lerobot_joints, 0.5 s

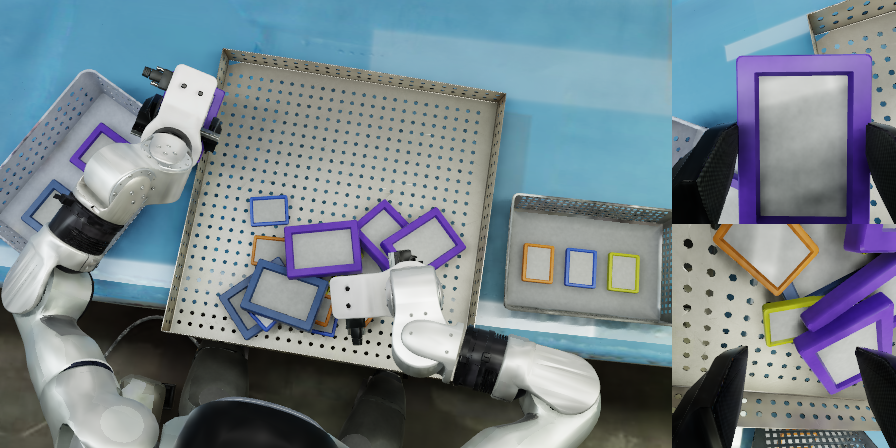R joints -74 -51 80 -35 -7 68 67, 247 -96 69, 16 0 -99, 93 35 15, 61. L joints -54 52 -26 8 -79 68 40, 393 225 110, 64 17 -75, -7 -96 -28, 65. Camera 135 -35 966, 19 5 -98, 25 -97 0
{"right_j1.pos": -74.4, "right_j2.pos": -50.9, "right_j3.pos": 79.7, "right_j4.pos": -35.0, "right_j5.pos": -6.7, "right_j6.pos": 68.3, "right_j7.pos": 67.5, "right_grip.pos": 72, "left_j1.pos": -53.7, "left_j2.pos": 52.3, "left_j3.pos": -26.2, "left_j4.pos": 8.3, "left_j5.pos": -79.2, "left_j6.pos": 67.6, "left_j7.pos": 39.6, "left_grip.pos": 77}

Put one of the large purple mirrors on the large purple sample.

{"right_j1.pos": -80.8, "right_j2.pos": -45.7, "right_j3.pos": 90.8, "right_j4.pos": -37.5, "right_j5.pos": -12.1, "right_j6.pos": 65.2, "right_j7.pos": 69.1, "right_grip.pos": 70, "left_j1.pos": -50.9, "left_j2.pos": 50.6, "left_j3.pos": -14.3, "left_j4.pos": 17.6, "left_j5.pos": -88.7, "left_j6.pos": 61.8, "left_j7.pos": 58.0, "left_grip.pos": 61}
